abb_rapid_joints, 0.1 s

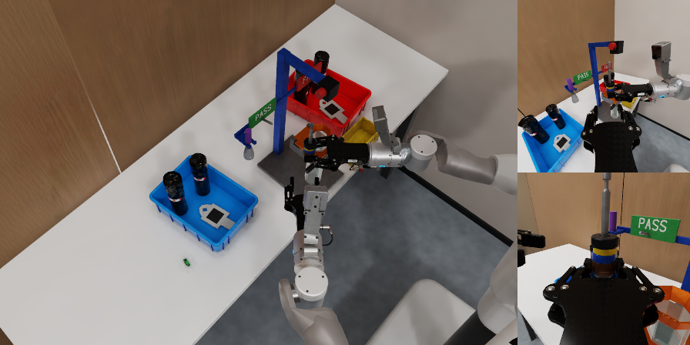R joints 17 17 -33 -94 23 6 8, 537 39 243, 75 66 0, 66 -75 1, 30. L joints -26 64 48 -107 -60 -6 -12, 484 121 262, 66 -74 -14, -74 -67 0, 47. Camera 168 610 1183, 37 -40 -84, -73 -68 0
T_ROB_R: MoveAbsJ [17.3,16.8,-33.3,-94.0,22.6,5.7,8.4], vmax, fine, tool0;
T_ROB_R: g_MoveTo 29.5;
T_ROB_L: MoveAbsJ [-25.8,64.4,48.4,-107.1,-60.2,-5.8,-12.3], vmax, fine, tool0;
T_ROB_L: g_MoveTo 47.1;

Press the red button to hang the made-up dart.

T_ROB_R: MoveAbsJ [17.7,19.8,-30.8,-92.9,25.3,4.0,12.5], vmax, fine, tool0;
T_ROB_R: g_MoveTo 0.0;
T_ROB_L: MoveAbsJ [-28.4,57.6,49.4,-102.5,-57.9,-5.6,-13.3], vmax, fine, tool0;
T_ROB_L: g_MoveTo 48.3;
